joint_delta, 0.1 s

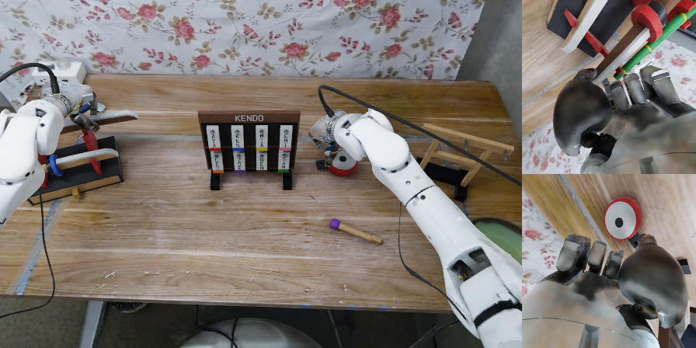R joints -20 -36 -41 -82 -63 5 45, 665 -201 56, 0 0 -100, -98 -17 0, 42, tips 28 -133 248, 28 -187 247, 29 -143 144, 51 -138 138, 63 -148 117. L joints 30 50 26 -94 52 18 -40, 689 368 164, 16 9 -98, 93 32 18, 10, tips -39 159 225, -39 180 226, -14 157 133, 6 160 130, 24 168 117. Camera 32 -28 877, 57 0 -82, -1 -100 0

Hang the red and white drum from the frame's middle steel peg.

R500500500500500500500499t500500500i500500500l500500500 L507501503500503499509490t499499500i500500500
